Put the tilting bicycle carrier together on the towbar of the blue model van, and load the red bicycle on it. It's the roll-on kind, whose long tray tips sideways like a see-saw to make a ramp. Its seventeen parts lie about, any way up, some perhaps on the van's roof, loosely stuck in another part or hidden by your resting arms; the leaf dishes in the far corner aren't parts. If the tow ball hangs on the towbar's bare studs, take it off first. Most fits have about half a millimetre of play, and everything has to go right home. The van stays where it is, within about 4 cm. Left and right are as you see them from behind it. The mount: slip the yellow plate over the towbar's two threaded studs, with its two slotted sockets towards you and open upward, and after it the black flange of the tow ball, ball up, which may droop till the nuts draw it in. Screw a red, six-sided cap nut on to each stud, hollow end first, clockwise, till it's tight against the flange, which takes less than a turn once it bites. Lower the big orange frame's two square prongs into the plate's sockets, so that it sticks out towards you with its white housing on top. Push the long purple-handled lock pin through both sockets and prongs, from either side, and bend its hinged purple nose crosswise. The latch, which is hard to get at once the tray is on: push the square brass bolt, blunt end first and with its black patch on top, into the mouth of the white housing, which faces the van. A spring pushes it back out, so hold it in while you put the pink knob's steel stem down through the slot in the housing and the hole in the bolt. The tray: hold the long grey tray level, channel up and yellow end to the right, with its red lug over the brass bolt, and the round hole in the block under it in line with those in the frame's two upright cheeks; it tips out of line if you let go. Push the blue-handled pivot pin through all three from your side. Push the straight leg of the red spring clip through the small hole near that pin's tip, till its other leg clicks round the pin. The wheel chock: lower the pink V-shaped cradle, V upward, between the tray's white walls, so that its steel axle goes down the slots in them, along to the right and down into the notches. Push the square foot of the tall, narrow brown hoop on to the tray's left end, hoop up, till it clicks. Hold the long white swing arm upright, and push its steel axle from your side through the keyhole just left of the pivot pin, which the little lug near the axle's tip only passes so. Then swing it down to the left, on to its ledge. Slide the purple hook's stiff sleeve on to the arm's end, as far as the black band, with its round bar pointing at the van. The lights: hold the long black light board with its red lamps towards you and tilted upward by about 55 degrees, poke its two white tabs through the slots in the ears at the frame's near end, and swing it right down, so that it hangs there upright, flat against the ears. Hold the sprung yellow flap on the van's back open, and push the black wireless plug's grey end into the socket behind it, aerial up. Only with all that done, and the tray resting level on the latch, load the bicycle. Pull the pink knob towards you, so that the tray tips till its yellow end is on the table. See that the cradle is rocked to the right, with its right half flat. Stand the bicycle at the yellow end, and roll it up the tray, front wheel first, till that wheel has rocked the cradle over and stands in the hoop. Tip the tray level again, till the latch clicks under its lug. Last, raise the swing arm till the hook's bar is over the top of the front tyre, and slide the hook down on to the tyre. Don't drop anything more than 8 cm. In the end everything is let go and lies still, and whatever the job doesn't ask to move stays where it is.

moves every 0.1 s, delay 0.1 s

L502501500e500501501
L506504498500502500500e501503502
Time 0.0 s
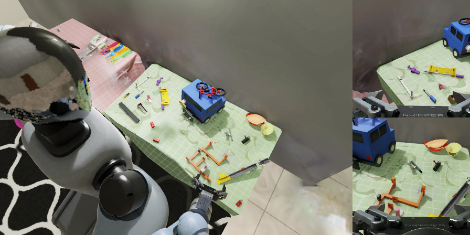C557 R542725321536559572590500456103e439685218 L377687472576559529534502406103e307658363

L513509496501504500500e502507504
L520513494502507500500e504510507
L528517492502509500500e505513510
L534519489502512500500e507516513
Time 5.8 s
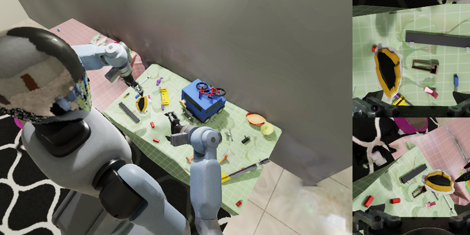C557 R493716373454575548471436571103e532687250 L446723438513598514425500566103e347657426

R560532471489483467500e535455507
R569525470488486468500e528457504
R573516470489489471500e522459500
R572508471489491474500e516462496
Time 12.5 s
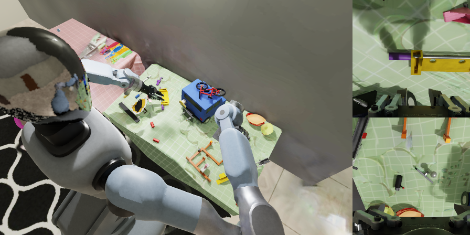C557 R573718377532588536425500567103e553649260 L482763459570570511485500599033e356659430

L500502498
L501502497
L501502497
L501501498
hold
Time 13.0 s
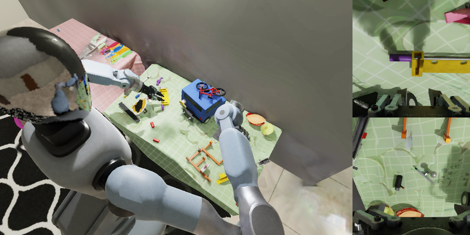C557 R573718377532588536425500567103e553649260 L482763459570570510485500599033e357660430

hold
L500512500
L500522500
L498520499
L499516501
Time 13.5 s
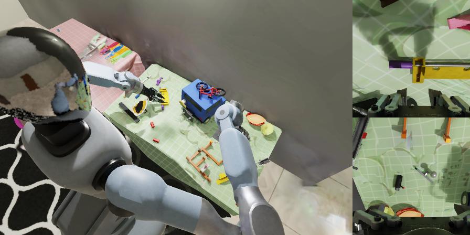C557 R573718377532588536425500567103e553649260 L482769458570570510485500599033e359662430

L502514502
L501512501
L503508501
L505506502
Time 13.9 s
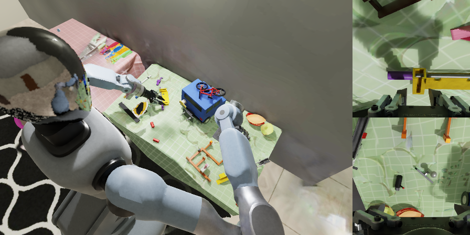C557 R573718377532588536425500567103e553649260 L483774459570570510485500599033e362665431

L505506501
L502504502
L502503501
L503504501
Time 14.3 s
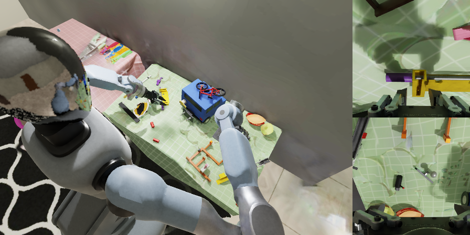C557 R573718377532588536425500567103e553649260 L485775459570570510485500599033e364666431

L504504501
L504505502
L503504501
L501502500
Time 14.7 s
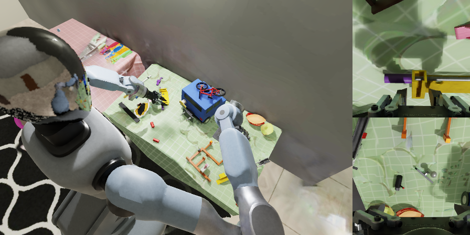C557 R573718377532588536425500567103e553649260 L487777459570570510485500599033e365667431

hold
hold
hold
L499500501500500500467
L499500501500500500467
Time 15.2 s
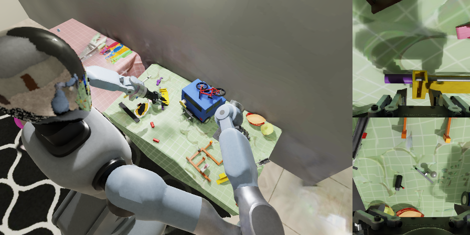C557 R573718377532588536425500567103e553649260 L487777459570570510485500599021e366667431

L500500500500500500479
L500500500500500500481
L500500500500500500481
L500500500500500500481
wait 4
R487495508502498504500 L500493500
R475491515503496507500 L500485500
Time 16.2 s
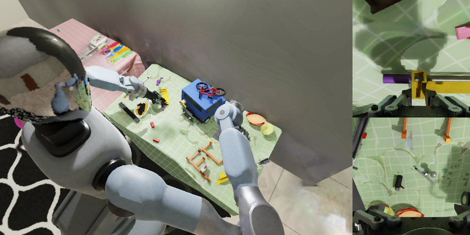C557 R571718378530588536425498566103e553649261 L486777459570571510486500599019e365667431

R474488517503495507500 L501481501
R473496520503495506500 L505482501496497498490
R473504522504496506500e503497512 L506484499492493497490
R471509523503496507500e504497514 L505484498492492496490
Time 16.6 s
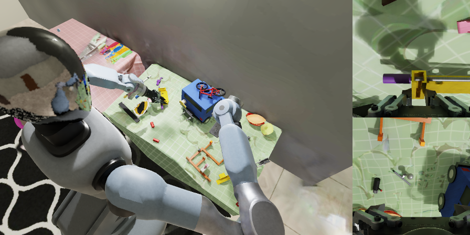C557 R560716386519588543422487561103e554649264 L486771458570570509481507598020e363665431

R474512521502496507500 L504485498492492496490
R474513523503495508500 L504487497491492497490
R475515521502496507500 L504486498492492497490
R476516520502496507500 L504486498492492497490
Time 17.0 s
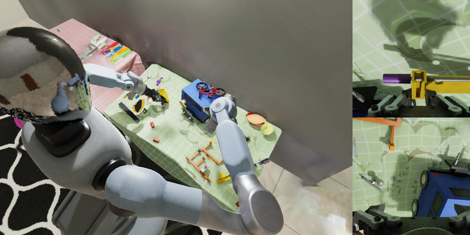C557 R549720395507588547420477555103e555650271 L487767457572568508470521593020e360665430

R475517522503496507500e502503517 L504487497491491497490
R477518520502496507500e502501517 L505486497491492497490
R477517521502496507500 L504486496491492497490
R478518521502496507500 L504486498492492496490
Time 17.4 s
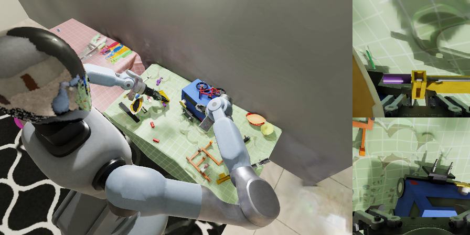C557 R539727405494586551420466549103e555653277 L488763455574567508459534585020e358664429

R477521520502496507500 L504486497492492496490
R478522519502496507500 L503486498491492497490
R479523519502496507500e499505519 L504486497491492497490
R480523519502496507500e499503520 L504487498492492497490
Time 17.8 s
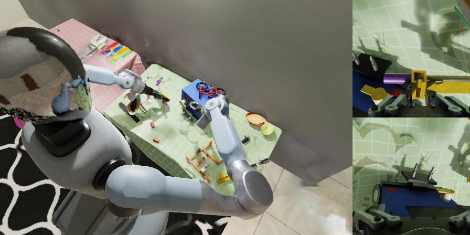C557 R529735414482582554421455542103e555658285 L489758453575565508451547573020e356664429

R484524518502497506500 L504487497492492497490
R486527518503497507500 L503487497491492497490
R485530515502496507500 L504487497491492497490
R493520507500498504500e498501514 L503487497490490496490
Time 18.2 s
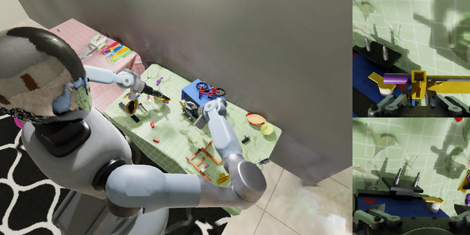C557 R522745422471577556424446535103e554660292 L490755452576564508445558560020e354664428

R499507502e502491508 L504485496488489495490
R502499501 L503487496486488496490
L503487496486488496490
R498501500 L503488496487489495490
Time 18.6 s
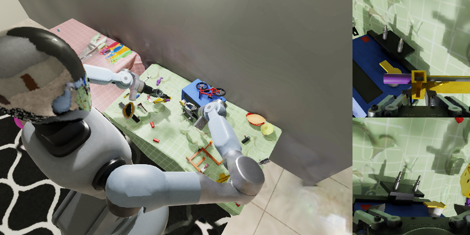C557 R522746422470577556424445535103e554659295 L491750450578561510440571536020e352664427

Re502491504 L502490496487489495490
Re502488504 L502492496487488495490
L503492496487488495490
L502494494486489496490
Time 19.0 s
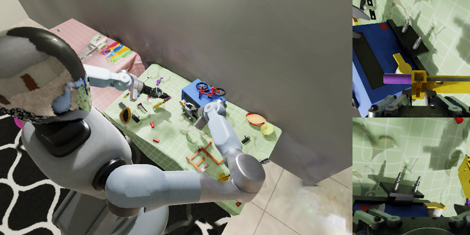C557 R521746422470577556424445535103e554658295 L491748448581558512441580510020e350665425

L502495495487489496490
L502496496487488495490
Re502488504 L503497495487488494490
Re502487505 L503498494487488495490
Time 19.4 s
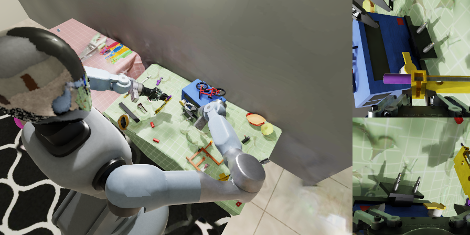C557 R521747422469577556425445535103e554657296 L491748446582555515447583483020e349666424

L504498493487488495490
L505498493487488494490
L505500493487488495490
L504502493487488495490
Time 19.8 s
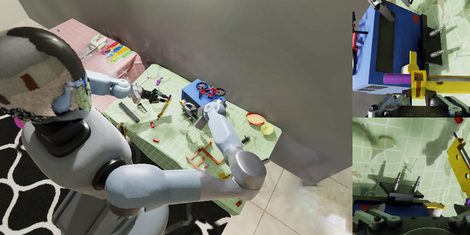C557 R521747422470577556424445535103e555654297 L492749444582554520458580457020e348669422

Re502489504 L505501493487488494490
Re502489504 L504503493487488495490
L504504493487488495490
L504504493488487495490
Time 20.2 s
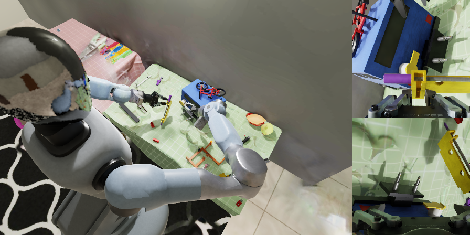C557 R521747422470577556424445535103e555652298 L493752442581552526476571433020e349675419

L504505494488487496490
L505505492487487496490
L504505494488487496490
Re501491504 L504506492488487496490
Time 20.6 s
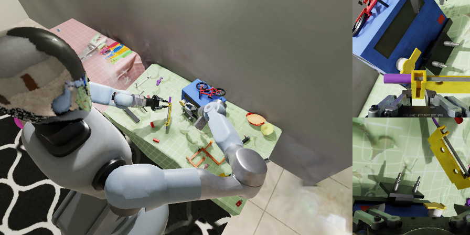C557 R521747422470577556424445535103e555652298 L493755440578554531492559420020e350681416

Re501490504 L504507493488486496490e504523485
L505507493488486496490e505524484
L504508493488486496490
L504508494488486496490
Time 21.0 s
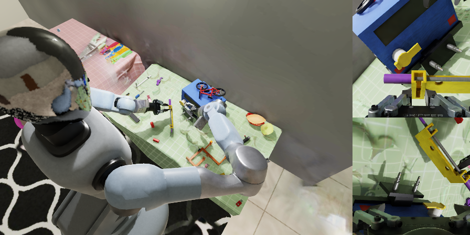C557 R521747422470577556424445535103e555650299 L494759437574556538512544411020e352690411

L504509493488486496490
L504509494488486497490
L503510495488485498490
Re501492503 L503508496489485497490
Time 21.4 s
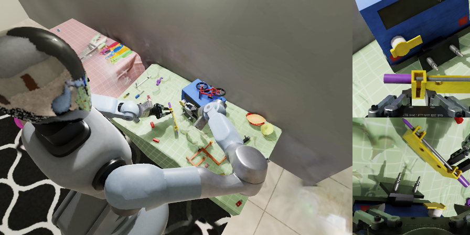C557 R521747422470577556424445535103e555649299 L495765434567561542533527409020e356698404

Re501492503 L504509494489485497490e513515490
L503510495488485498490e514513492
L505508495489486498490
L504508496489485498490
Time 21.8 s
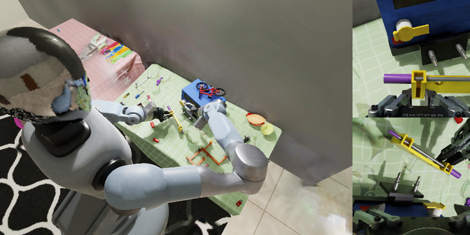C557 R521747422470577556424445535103e555648300 L495770431558568545555508417019e362706398

L503510494489486498490
L503504498494491498490e510504499
L505500504498496499490e507496512
L507497508
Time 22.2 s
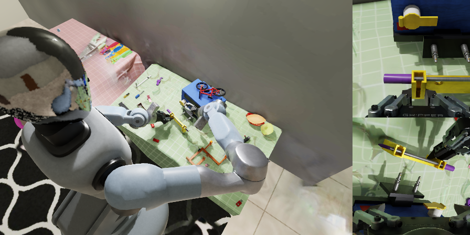C557 R521747422470577556424445535103e555648300 L496773430554571545564501423019e365709395

Re500493503 L508496508
Re500493503 L507498505
L507498504499499499490e507495511
L507498504e507494513
